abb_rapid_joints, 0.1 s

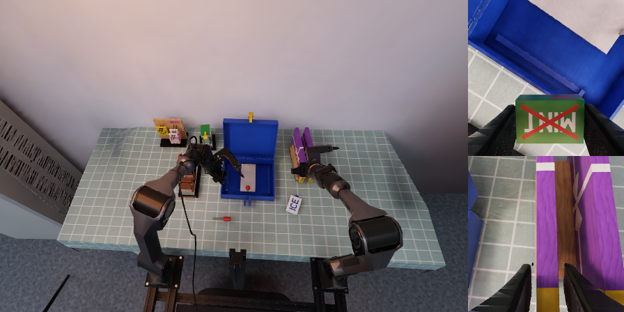R joints 11 89 -46 -15 18 20, 368 -232 121, 56 5 -83, 9 -100 0, 23. L joints -22 107 -73 -16 50 44, 348 110 99, 12 -22 -97, -85 -53 1, 48. Camera -126 20 1053, 50 3 -86, 2 -100 -2
T_ROB_R: MoveAbsJ [11.2,88.5,-46.3,-14.8,17.7,20.1], vmax, fine, tool0;
T_ROB_R: g_MoveTo 23.4;
T_ROB_L: MoveAbsJ [-21.6,106.7,-73.5,-16.1,49.9,44.1], vmax, fine, tool0;
T_ROB_L: g_MoveTo 47.8;

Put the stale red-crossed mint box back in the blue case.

T_ROB_R: MoveAbsJ [11.6,85.4,-47.0,-13.0,21.2,18.3], vmax, fine, tool0;
T_ROB_R: g_MoveTo 22.8;
T_ROB_L: MoveAbsJ [-27.3,112.3,-76.6,-15.8,45.9,41.1], vmax, fine, tool0;
T_ROB_L: g_MoveTo 41.9;
